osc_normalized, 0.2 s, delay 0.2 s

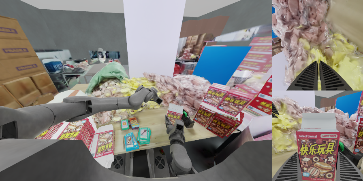R 195 -275 89, 91 -34 -22, -35 -94 0, 108. L 379 -150 204, 78 -39 -49, -22 57 -79, 5. Base. Camera -241 25 599, 87 0 -50, 0 -100 0

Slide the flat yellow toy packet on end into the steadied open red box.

[0.000, 0.000, 0.000, 0.000, 0.000, 0.000, -0.74, -0.094, 0.024, 0.054, -0.068, 0.187, -0.101, 0.98, 0.000, 0.000, 0.000]
